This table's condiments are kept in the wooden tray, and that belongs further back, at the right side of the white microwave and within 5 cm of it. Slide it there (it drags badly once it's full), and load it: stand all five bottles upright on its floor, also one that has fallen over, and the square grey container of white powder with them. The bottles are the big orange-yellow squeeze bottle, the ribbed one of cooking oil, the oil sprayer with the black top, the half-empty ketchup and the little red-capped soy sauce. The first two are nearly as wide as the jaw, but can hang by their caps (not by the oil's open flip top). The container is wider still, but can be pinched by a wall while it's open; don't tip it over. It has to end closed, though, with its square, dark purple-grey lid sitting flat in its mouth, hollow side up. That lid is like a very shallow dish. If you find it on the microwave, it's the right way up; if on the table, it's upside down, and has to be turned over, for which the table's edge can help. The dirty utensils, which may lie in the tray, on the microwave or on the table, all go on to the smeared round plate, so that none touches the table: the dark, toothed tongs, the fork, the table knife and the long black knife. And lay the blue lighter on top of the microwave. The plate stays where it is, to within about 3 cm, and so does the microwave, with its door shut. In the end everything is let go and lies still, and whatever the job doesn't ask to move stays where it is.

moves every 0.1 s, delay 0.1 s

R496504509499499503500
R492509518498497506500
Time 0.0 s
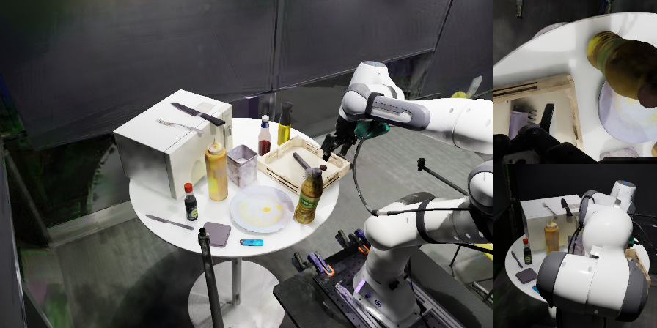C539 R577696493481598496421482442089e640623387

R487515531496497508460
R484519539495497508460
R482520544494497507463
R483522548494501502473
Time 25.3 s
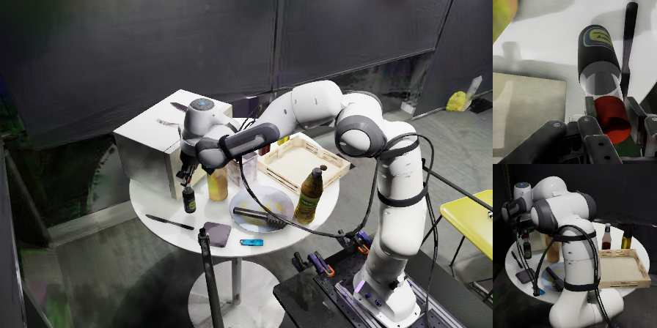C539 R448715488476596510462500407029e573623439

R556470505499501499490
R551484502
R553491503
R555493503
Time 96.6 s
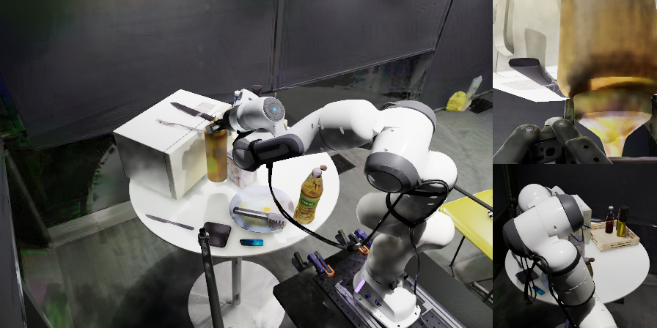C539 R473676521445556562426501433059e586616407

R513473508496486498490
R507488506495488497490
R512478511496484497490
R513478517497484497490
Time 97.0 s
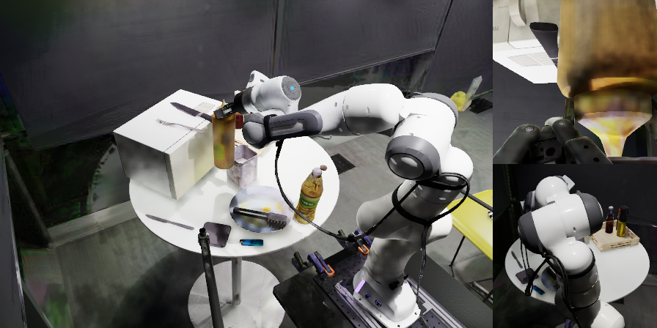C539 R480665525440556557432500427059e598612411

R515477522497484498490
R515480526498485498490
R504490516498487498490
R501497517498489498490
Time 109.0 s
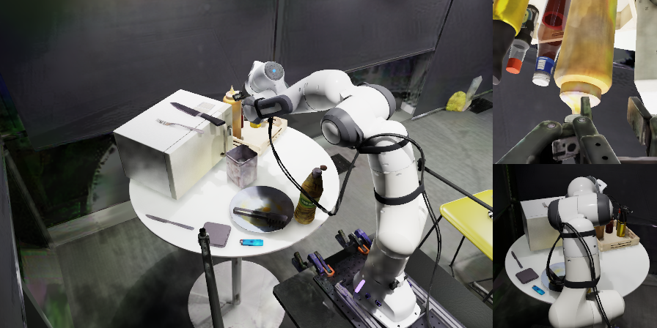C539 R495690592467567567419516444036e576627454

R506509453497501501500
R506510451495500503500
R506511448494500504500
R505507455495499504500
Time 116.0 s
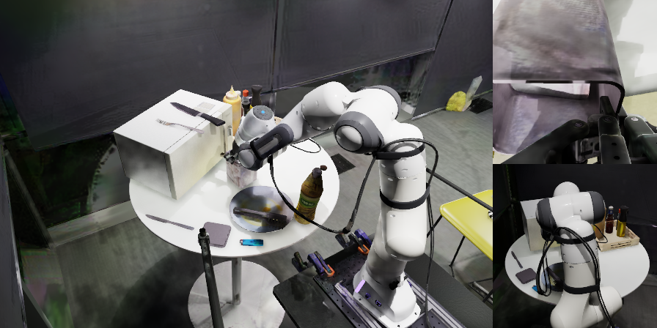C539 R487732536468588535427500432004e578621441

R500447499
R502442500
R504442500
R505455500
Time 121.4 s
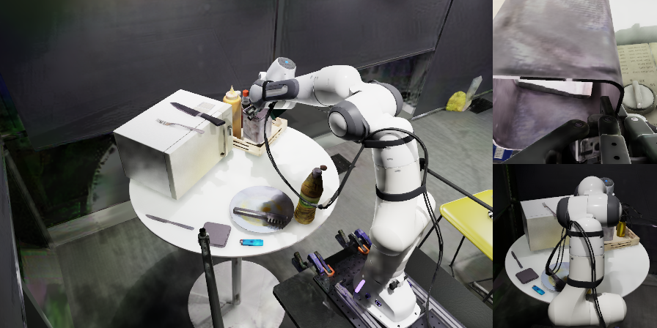C539 R506709585464587533438504421004e582627460

R489503526499490501496
R488503523498490502496
R489503521498491502496
R490502518498492502496
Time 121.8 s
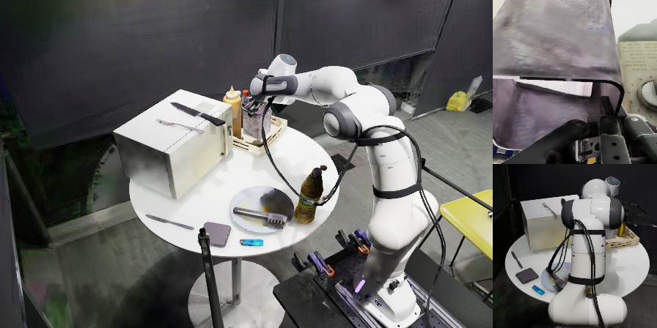C539 R506711593462587531444505417004e581633467

R491502514499494502496
R491503510499495502496
R490504507498495502496
R490504506498495502496
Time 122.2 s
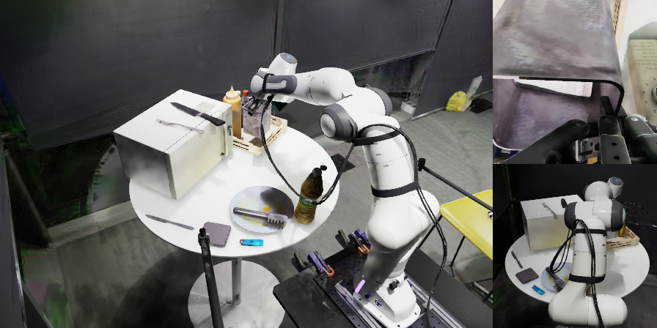C539 R506712598462587530447506415004e580636471

R491504506498495502496
R492503506498495502496
R492502504498495502496
R492500501498496502496
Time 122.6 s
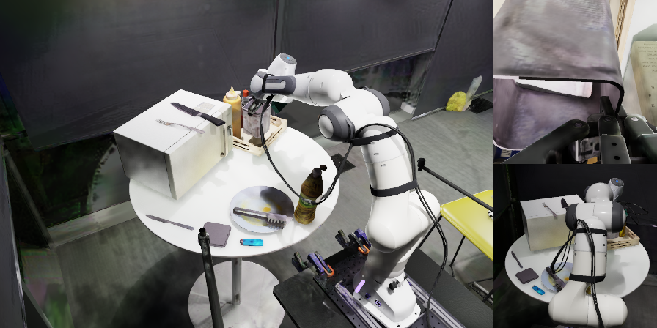C539 R506714600461588529448506415004e579638473

R491498500498496503496
R491498498498497503496
R492497498498497502496
R492498498498497502496
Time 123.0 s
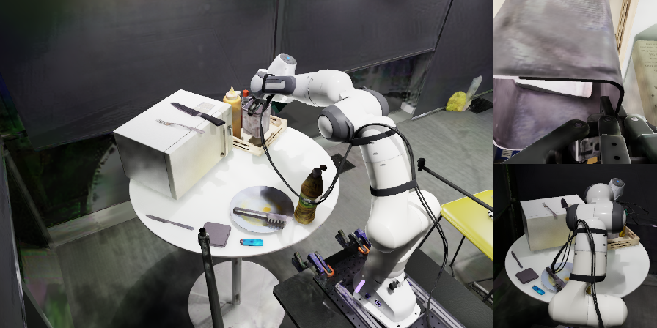C539 R506714600461587529449505414004e579639474

R493498498499497502496
R496499500
hold
hold
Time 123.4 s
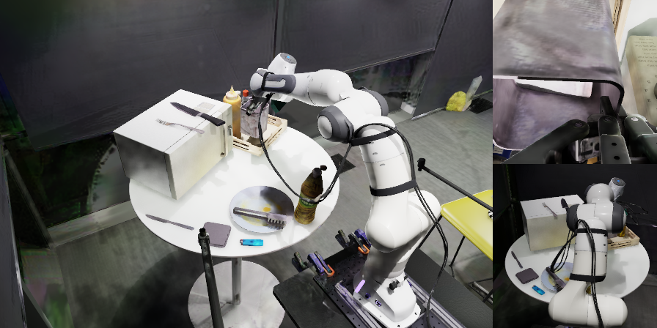C539 R504714600459587527451503413004e579640474

hold
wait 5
R500508500
R499516501501500500496
R499526501
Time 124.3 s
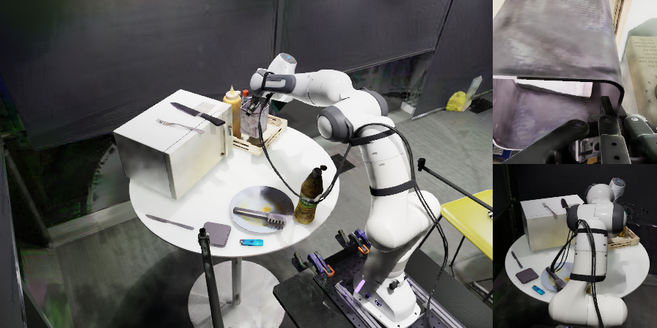C539 R504714600458587526451503413004e579641475

R500532501
R501527502
R502525501
R502520501
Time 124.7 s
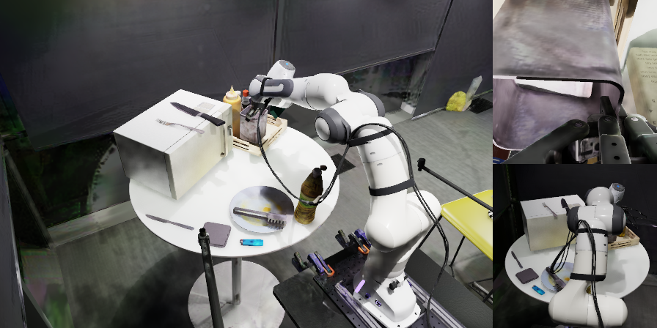C539 R503722600458587525452502412004e578643476

R502518500
R503512500
R503511499
R503510499
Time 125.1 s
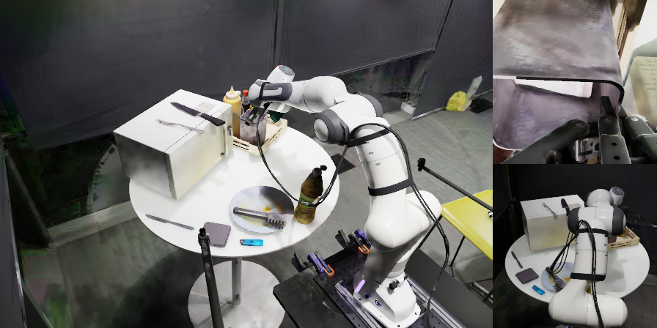C539 R503727601458587525452502412004e578645478

R503510499
R503511499
R503512499
R503512499
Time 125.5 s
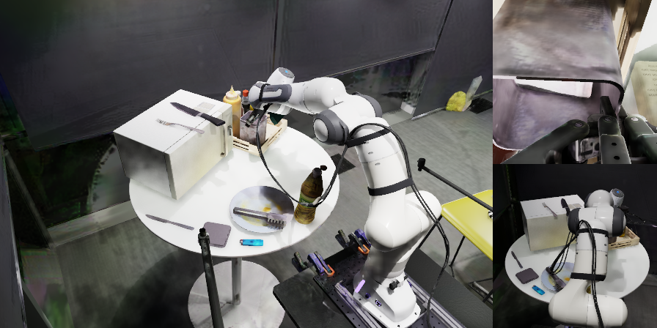C539 R503730601458587525452502412004e577646478

R502509499
R503507499
R503506498
R503506498
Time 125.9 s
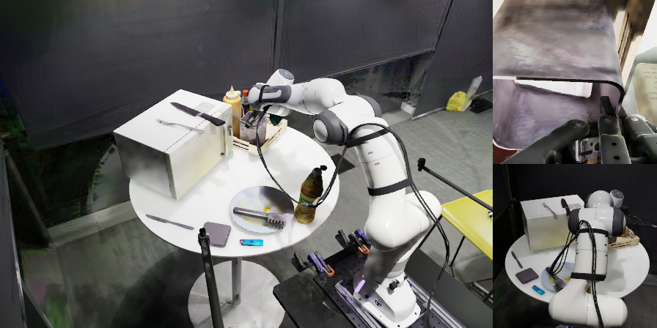C539 R503731601458587526452503412004e577646478

R503506498
R503506498
R504506497
R504506497
R505505496
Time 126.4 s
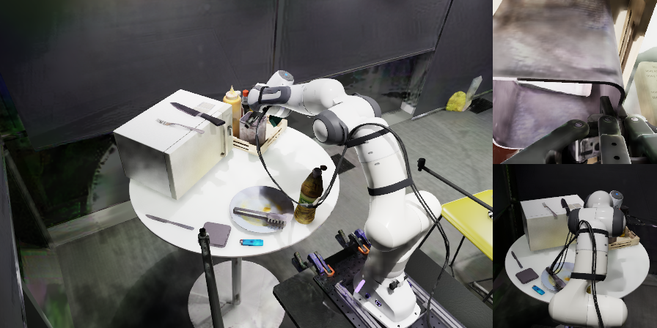C539 R502731601458586528452504413004e577646478

R506504496
R506504496
R506504496
R505504496
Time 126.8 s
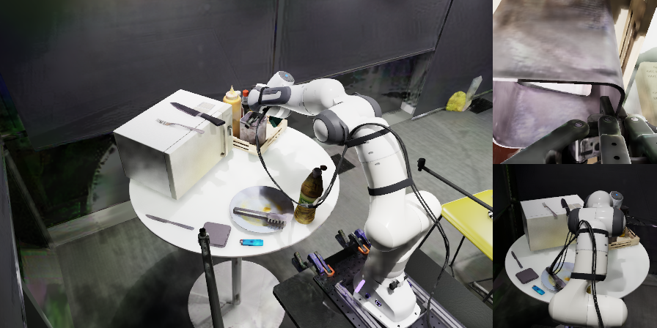C539 R503731601458586528451505413004e577646478

R503504497
R502504497
R501504498
R501504498
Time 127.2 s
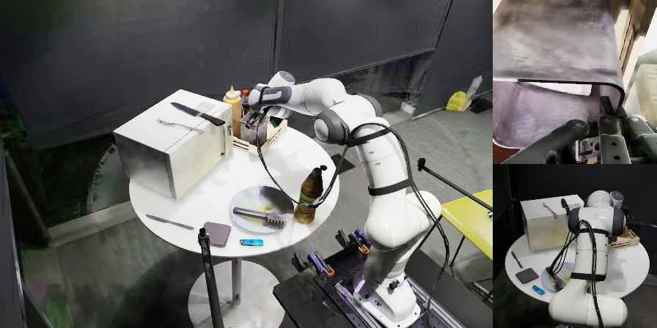C539 R503731601458586528451504413004e578645478

R501504498
R501504498
R501504498
R501504498
R501504498
R501504498
R501504498
R501504498499499499526
R501504498499499499526
R501503499499500499525
R497495504501500500514
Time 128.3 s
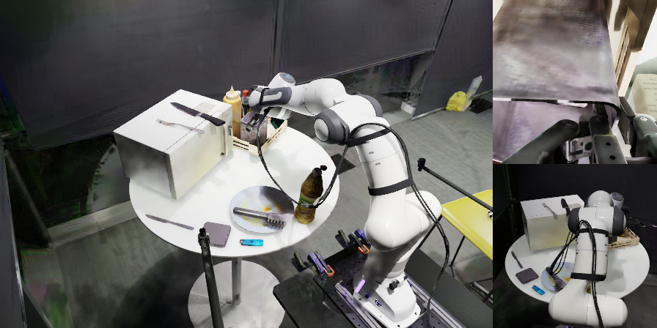C539 R505734599459587526451503413020e578645478

R494489506502500501505
R493489506
R494490505
R495493504
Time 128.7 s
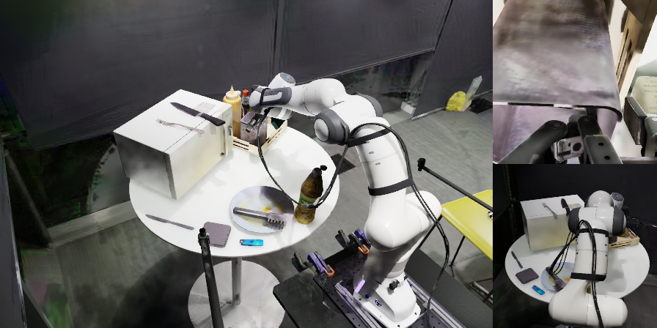C539 R505734600459587526452503413029e578645478

R496497502
R497500500
R498501499
R499502499
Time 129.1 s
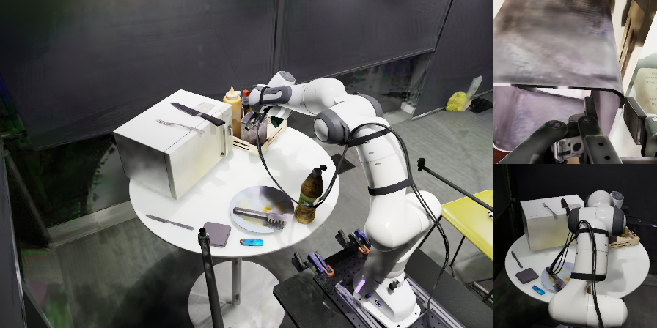C539 R504732600458587527452504412029e578645478

R503492498
R507483495
R513463491
R520447486
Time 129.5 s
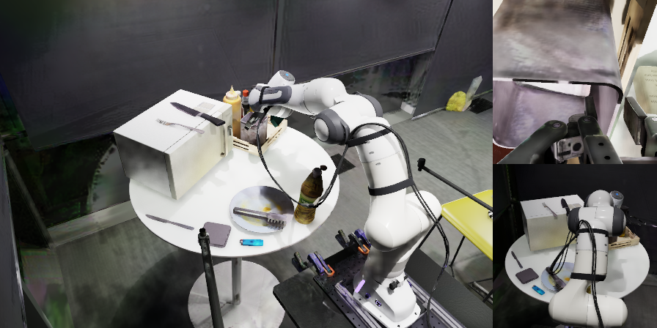C539 R504730600458587528452505413029e578644477

R516446470501501497500
R510452454503501495500
R500476443503501494500
R493497438503501494500
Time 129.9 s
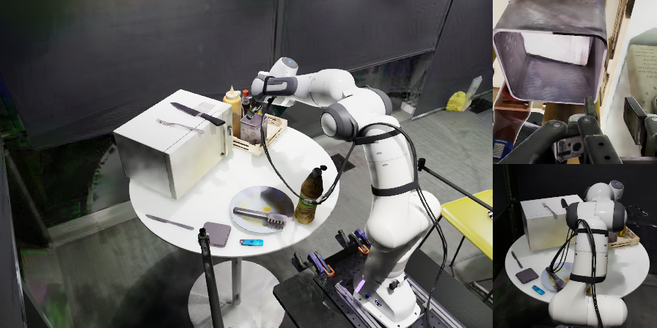C539 R505714596460587530452508413029e581636471

R492511441504502494500
R498514457504502496500
R499514460504502496513
R498512461504501497513
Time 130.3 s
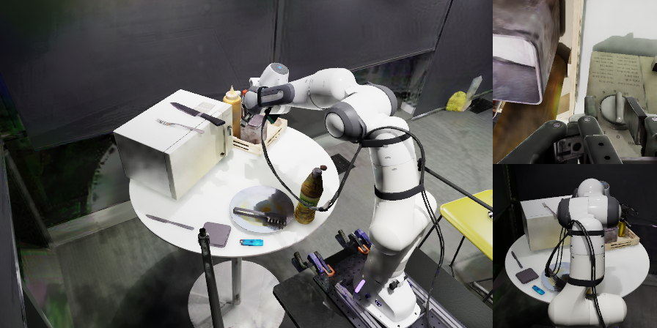C539 R499716581465588532453513413031e580629461

R495511457504501496510
R497507464503501498500
R494506463502501498500
R493506462
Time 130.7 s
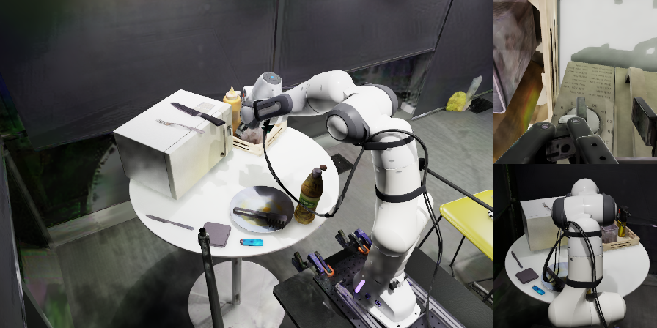C539 R495720570469589533454517413043e579626456

R491507458502501498500
R494505466
R492505464501500499500
R491504463
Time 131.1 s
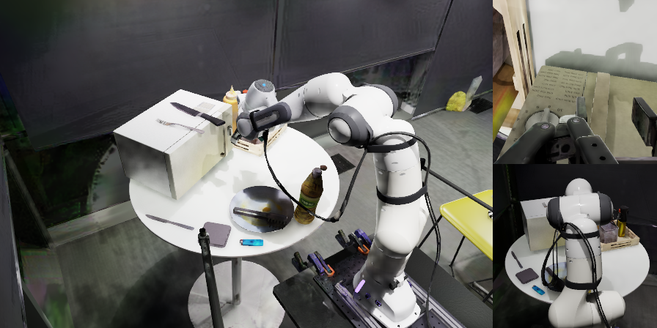C539 R490722560472590534454518413043e578625452

R488505460500499499500
R491503467
R490503466
R489503465499500499500
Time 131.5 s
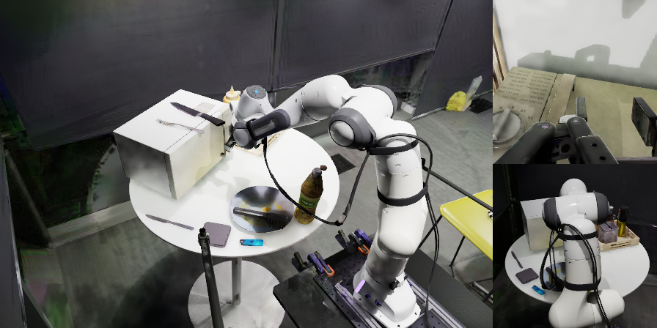C539 R485724550473591533456518412043e577624448

R486504460
R490503467499500499500
R489504465498499499500
R489504464497499498500
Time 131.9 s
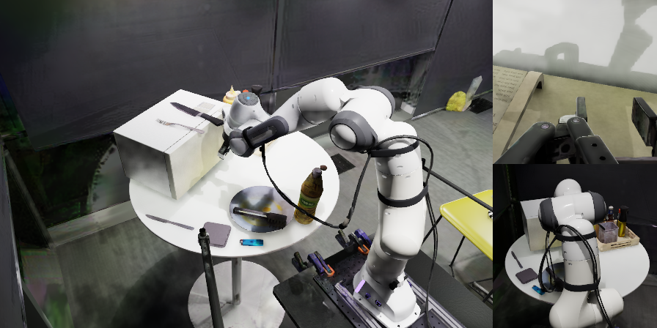C539 R478726540474591532456518412043e576623445

R486504461496499498500
R490503467497499498500
R487503466496499498500
R484504465496499497500
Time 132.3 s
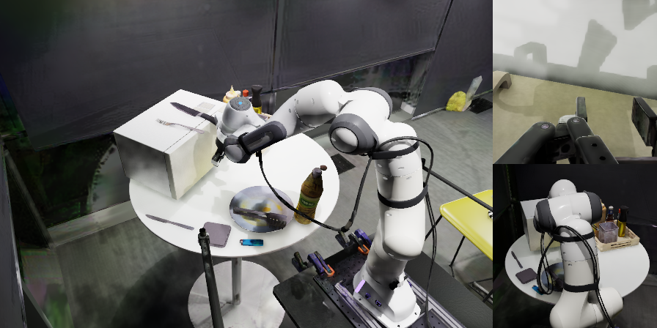C539 R473728530475592529458516411043e574623443

R480504461495499497500
R482502470496499498500
R479503470496499497500
R477506470496499497500
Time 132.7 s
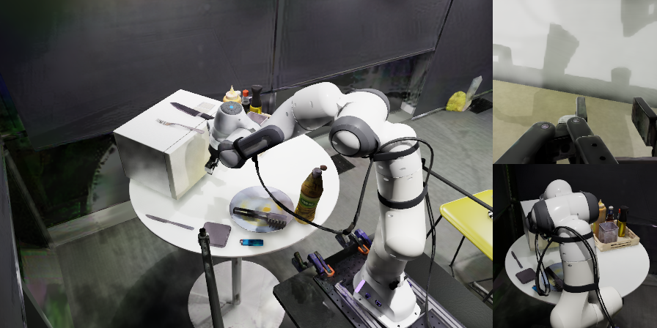C539 R468729519477594524460514409043e573624441

R473508467495499496500
R476509475496500497500
R474510474496500496500
R472511473495499495500
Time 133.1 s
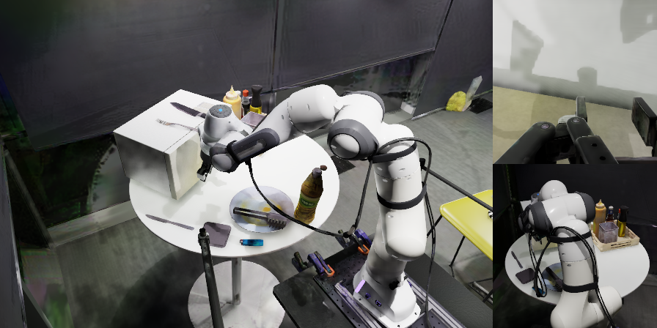C539 R462730510480596520461511408043e570625439

R468512469495499495500
R472510476496499496500
R470511475495499496500
R468513473494499495500
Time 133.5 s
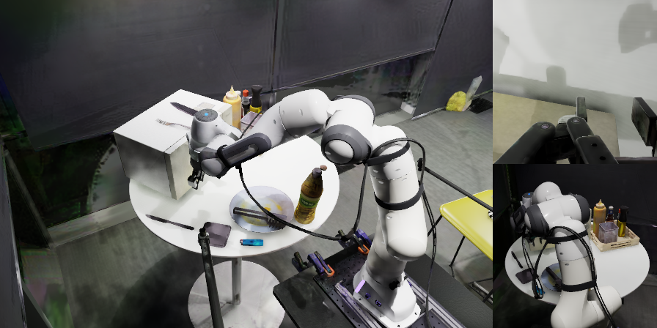C539 R455732501484597516463510407043e565628439

R465514469493499495500
R469512475494500496500
R467515474494500496500
R466517472493500495500
